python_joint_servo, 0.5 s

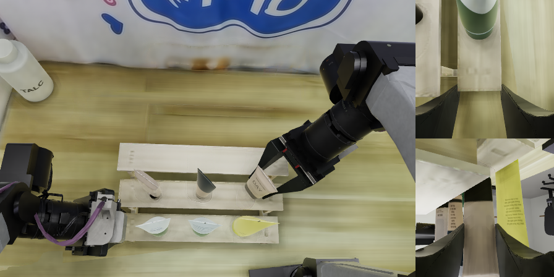R joints -6 88 66 -89 -27 53, 174 -143 158, -28 48 -83, -90 -44 4, 34. L joints -4 73 29 -50 53 95, 137 105 41, -11 -79 -61, -99 13 2, 48. Camera 89 -10 658, 31 -10 -95, -10 -99 7
right.servo_j([-0.101, 1.537, 1.149, -1.554, -0.471, 0.934])
right.gripper.move(0.034)
left.servo_j([-0.075, 1.277, 0.500, -0.878, 0.919, 1.654])
left.gripper.move(0.048)

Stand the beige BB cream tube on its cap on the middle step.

right.servo_j([-0.101, 1.549, 1.095, -1.501, -0.472, 0.934])
right.gripper.move(0.024)
left.gripper.move(0.036)
